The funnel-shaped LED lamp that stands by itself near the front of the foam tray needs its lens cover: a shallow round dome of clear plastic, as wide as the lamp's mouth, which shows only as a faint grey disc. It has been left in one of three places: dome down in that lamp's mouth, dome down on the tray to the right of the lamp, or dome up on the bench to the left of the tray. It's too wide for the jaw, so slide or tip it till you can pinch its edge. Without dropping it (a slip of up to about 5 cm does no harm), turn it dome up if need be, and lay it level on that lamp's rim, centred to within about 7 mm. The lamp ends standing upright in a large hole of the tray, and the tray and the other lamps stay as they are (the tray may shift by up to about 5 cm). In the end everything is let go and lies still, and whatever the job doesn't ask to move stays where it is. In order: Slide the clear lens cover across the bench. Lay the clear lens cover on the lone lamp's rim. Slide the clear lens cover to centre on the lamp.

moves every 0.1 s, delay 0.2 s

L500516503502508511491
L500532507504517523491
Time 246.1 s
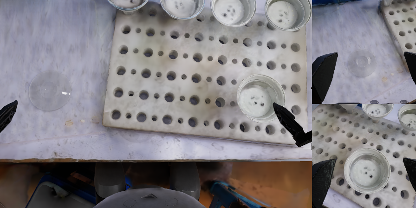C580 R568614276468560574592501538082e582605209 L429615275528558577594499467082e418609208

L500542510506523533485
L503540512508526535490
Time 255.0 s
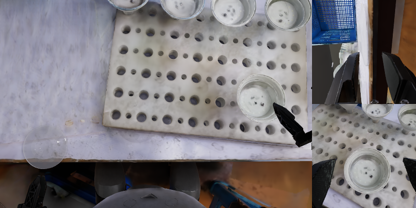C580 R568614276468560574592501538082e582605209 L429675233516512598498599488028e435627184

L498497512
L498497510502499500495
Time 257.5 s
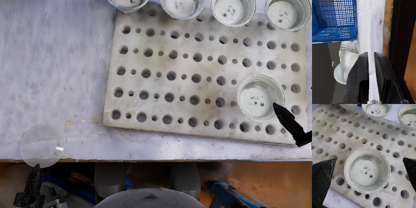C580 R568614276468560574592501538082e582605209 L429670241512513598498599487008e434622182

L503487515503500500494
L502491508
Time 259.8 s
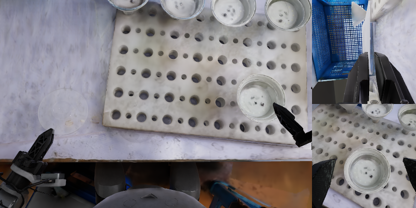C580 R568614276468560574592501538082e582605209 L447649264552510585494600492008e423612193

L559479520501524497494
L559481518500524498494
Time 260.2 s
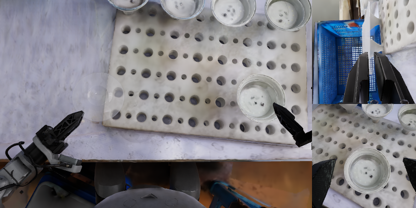C580 R568614276468560574592501538082e582605209 L468639273575504566495600499007e420616206

L562496505497516498494
L563499504497511500494
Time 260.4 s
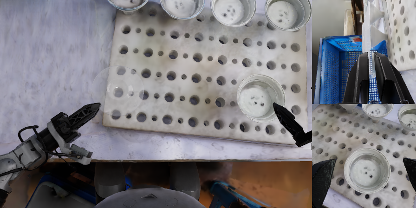C580 R568614276468560574592501538082e582605209 L478636276583502555497600500007e421621213

L564500502498508500494
L565499501500508501494
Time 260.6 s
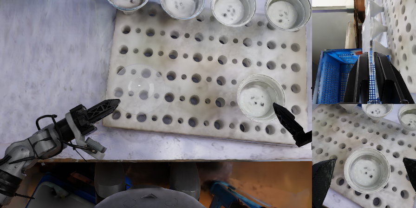C580 R568614276468560574592501538082e582605209 L490636276587502548498600498007e424627218

L565501499500508502494
L565501499501508502494
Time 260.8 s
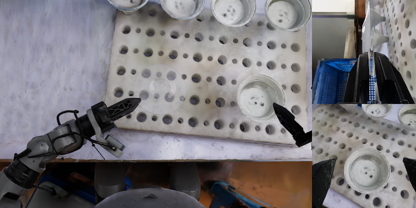C580 R568614276468560574592501538082e582605209 L501635277590501544500600498007e429634223

L565501500501507502494
L565504502501507502494
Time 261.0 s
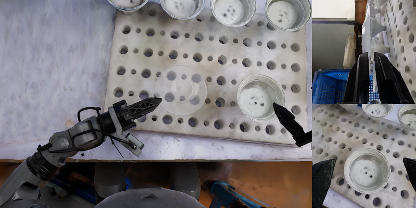C580 R568614276468560574592501538082e582605209 L510635277591501541500600497007e434638228

L565503502502507502494
L565503502502507502494
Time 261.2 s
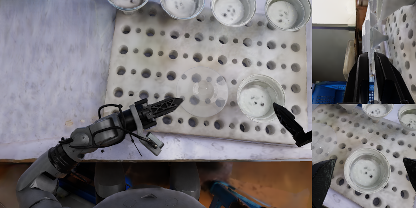C580 R568614276468560574592501538082e582605209 L524635277593500536501600497007e444642235

L565502501502507502494
L565502502502507502494
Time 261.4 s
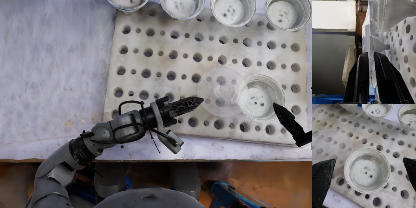C580 R568614276468560574592501538082e582605209 L536635277595500531501600497007e453643240

L542501502503504501494
L519501501503502502494
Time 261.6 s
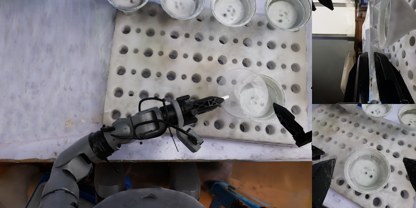C580 R568614276468560574592501538082e582605209 L547635277596500527500600497007e461642244

L504499500
L503493499503501500494
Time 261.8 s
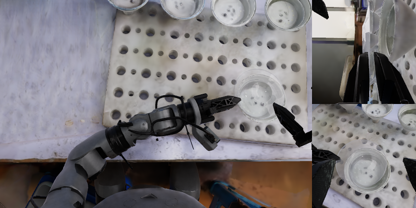C580 R568614276468560574592501538082e582605209 L551638278596502527499600497007e465642245

L503492499503501499494
L504491499503501499494
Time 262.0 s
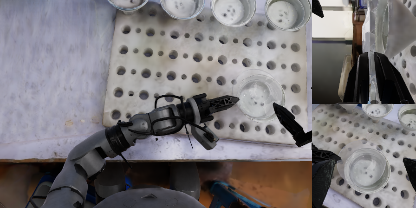C580 R568614276468560574592501538082e582605209 L551638278596503527498600497007e465642245

L503492498503501499494
L502495498
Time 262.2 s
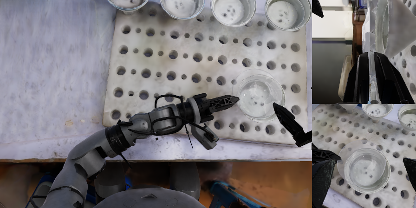C580 R568614276468560574592501538082e582605209 L551637278596502526498600498007e465641246

L501497498
L501498499
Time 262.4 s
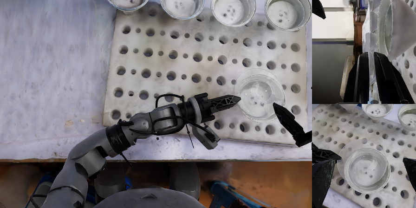C580 R568614276468560574592501538082e582605209 L551637278596502526498600499007e465641246

L501498500
hold
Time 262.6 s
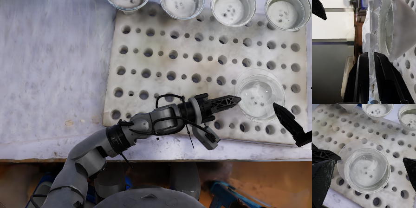C580 R568614276468560574592501538082e582605209 L551636278597501526499600499007e466641246

hold
hold
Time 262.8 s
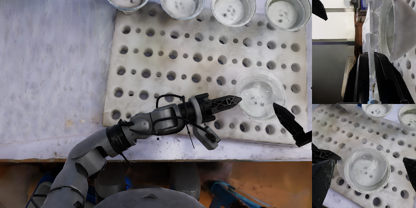C580 R568614276468560574592501538082e582605209 L552636278597501526499600500007e466641246

hold
L499504498
L499508495
L498511493
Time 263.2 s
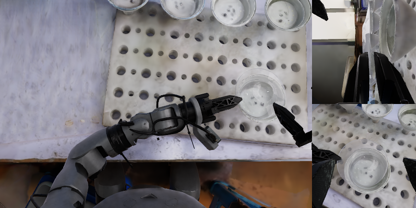C580 R568614276468560574592501538082e582605209 L552636278597501526499600500007e466641246

L498511493
L498511495
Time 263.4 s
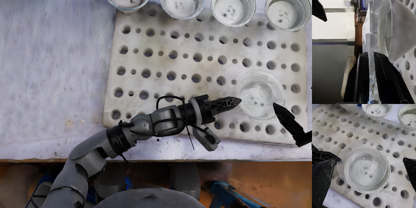C580 R568614276468560574592501538082e582605209 L551638276597501526499600499007e465642245

L499511497
L499508499500500501514
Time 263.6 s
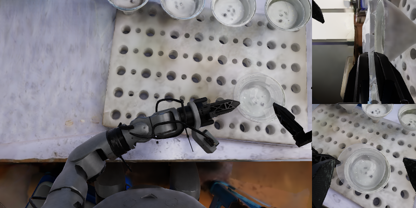C580 R568614276468560574592501538082e582605209 L551639276597501526499600500007e465642244

L499507501499500501514
L499504500499500501511
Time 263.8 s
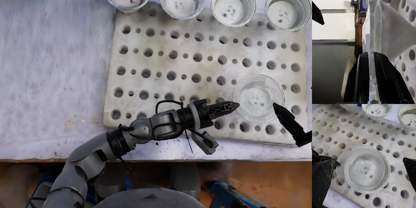C580 R568614276468560574592501538082e582605209 L551640275597500526500600500008e465643244

L499504501
L499504500
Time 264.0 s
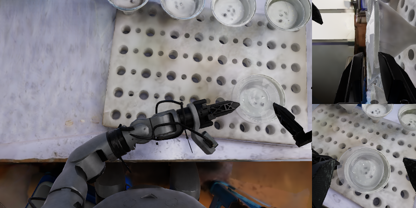C580 R568614276468560574592501538082e582605209 L551640275597500526500600500019e465643244

L499504500
L499503500
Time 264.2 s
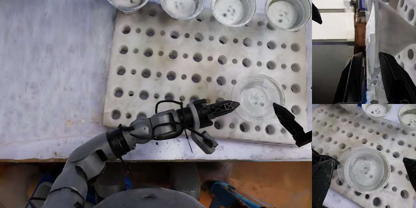C580 R568614276468560574592501538082e582605209 L551640275597500526499600500019e465643244

L495503499
L492502498
L491499497
L493496496
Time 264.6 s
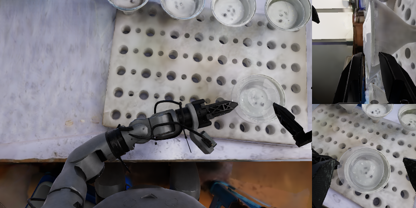C580 R568614276468560574592501538082e582605209 L549642275596502527498600499019e464643243

L492497497
L492497498
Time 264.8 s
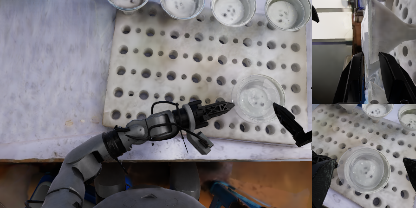C580 R568614276468560574592501538082e582605209 L548642275596502526498600500019e462643243

L495497498
L498497500500500499481
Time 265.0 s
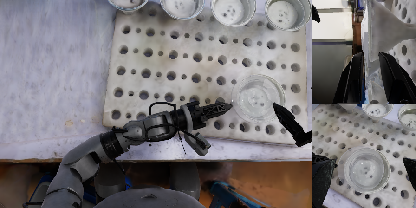C580 R568614276468560574592501538082e582605209 L547642275596502526497600500019e461644242

L499497501500500499481
L499498501500500499492
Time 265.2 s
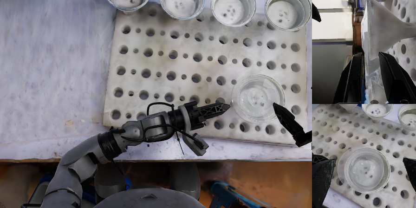C580 R568614276468560574592501538082e582605209 L546642274596502526498600500009e460644242

L499498501
L499497501
